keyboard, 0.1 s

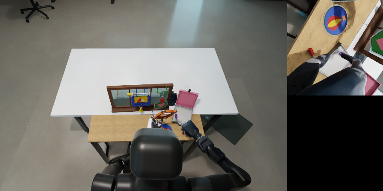R 267 1085 465, -28 84 46, -55 -54 64, 23, tips 1 91 167, 1 136 181, -12 97 120, -32 101 120, -51 103 118. L 133 999 498, 83 -47 29, -35 -5 93, 12, tips -13 113 154, -13 153 160, 5 116 106, 20 117 104, 41 119 104. Camera 1200, 1 83 56, 100 -1 0

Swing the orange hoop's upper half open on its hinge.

R> a3 r8 w2 i2 e1 j4 x1 L> s1 x12
